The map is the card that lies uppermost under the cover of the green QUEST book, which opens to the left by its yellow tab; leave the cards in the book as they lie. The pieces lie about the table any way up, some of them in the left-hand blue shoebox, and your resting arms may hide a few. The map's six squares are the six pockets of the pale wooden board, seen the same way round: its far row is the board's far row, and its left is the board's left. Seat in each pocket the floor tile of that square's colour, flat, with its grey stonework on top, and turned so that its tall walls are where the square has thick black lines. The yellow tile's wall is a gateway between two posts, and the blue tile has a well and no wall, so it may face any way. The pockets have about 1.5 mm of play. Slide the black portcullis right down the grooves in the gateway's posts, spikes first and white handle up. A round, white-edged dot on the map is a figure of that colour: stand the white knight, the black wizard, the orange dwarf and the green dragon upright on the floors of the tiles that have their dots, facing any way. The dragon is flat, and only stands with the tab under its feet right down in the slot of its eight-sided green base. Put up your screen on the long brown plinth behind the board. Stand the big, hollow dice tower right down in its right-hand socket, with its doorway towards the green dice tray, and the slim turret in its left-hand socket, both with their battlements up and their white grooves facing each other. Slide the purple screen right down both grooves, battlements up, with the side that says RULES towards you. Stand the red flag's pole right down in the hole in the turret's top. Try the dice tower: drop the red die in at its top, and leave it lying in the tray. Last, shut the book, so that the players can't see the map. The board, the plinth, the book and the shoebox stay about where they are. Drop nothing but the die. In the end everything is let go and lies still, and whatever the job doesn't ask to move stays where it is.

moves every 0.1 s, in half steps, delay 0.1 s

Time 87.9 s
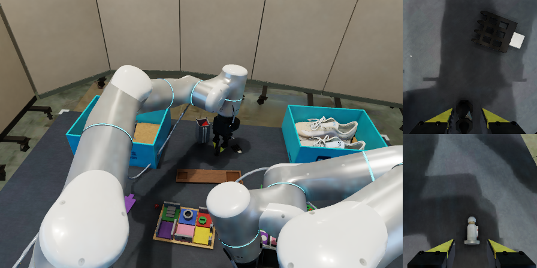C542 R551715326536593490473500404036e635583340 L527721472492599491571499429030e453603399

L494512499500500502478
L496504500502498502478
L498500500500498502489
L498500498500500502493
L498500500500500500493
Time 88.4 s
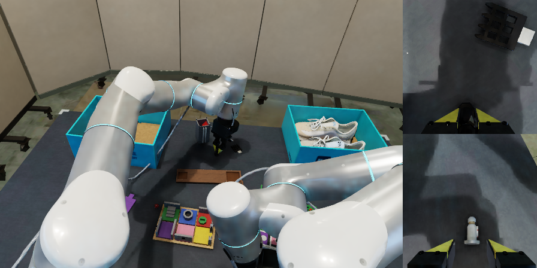C542 R551715326536593490473500404036e635583340 L526723472491599491571500430016e454604399

L500500500500500500492
hold
hold
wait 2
L498492500
L500484500
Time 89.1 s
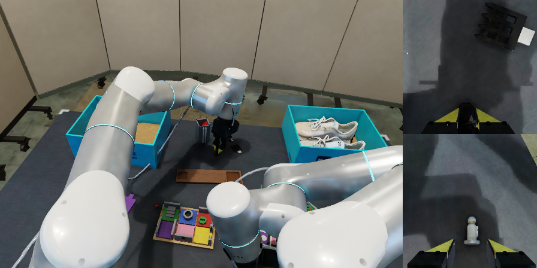C542 R551715326536593490473500404036e635583340 L526723472491599491571501430016e453604399

L499462494
L501444490
L499428470
L496422452
L492426432500500496490
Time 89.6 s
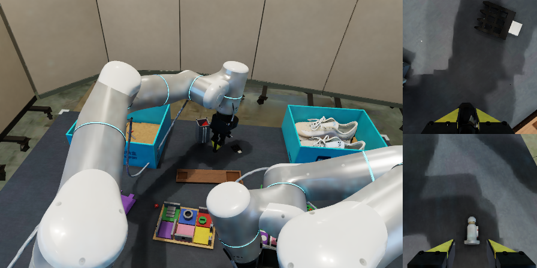C542 R551715326536593490473500404036e635583340 L523713468489599492572502430016e445600398

L489434425
L481448405500500496490
L476460392
L466476373498500498490
L465486363498500498490
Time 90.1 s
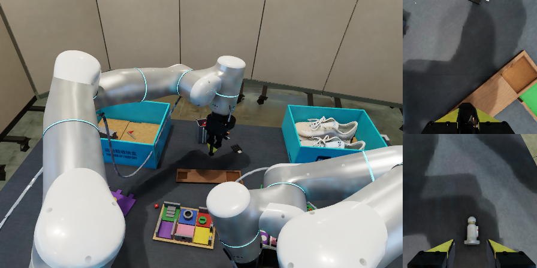C542 R551715326536593490473500404036e635583340 L517700448491599492574501433016e425593392

L461496357500500498490
L456500353498500500490
L456502349498500500490
L458500353
L458504351498500498490
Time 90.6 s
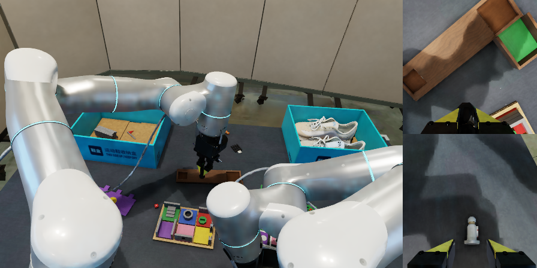C542 R551715326536593490473500404036e635583340 L507699415491599492577502436016e405588383

L458510353498498498490
L459522365
L462530375498500500490
L470542394
L476550412496500500490
